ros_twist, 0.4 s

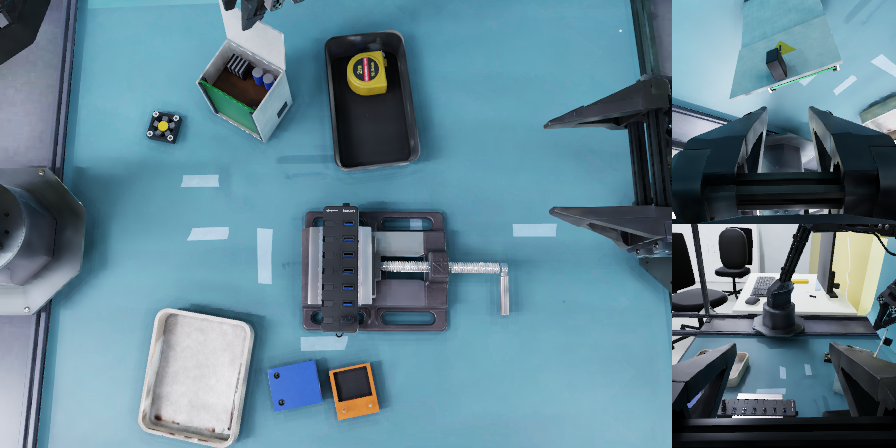R 2 -181 322, 0 100 3, 100 0 3, 70. L 236 130 205, -28 27 -92, -80 -59 7, 29. Camera -152 4 806, 22 3 -98, 0 -100 -3

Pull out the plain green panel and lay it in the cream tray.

right_twist: {linear: {x: 0.000, y: 0.000, z: 0.000}, angular: {x: 0.00, y: 0.00, z: 0.00}}
right_gripper: {position: 0.070}
left_twist: {linear: {x: -0.070, y: 0.044, z: -0.028}, angular: {x: -0.40, y: -0.09, z: -1.30}}
left_gripper: {position: 0.031}
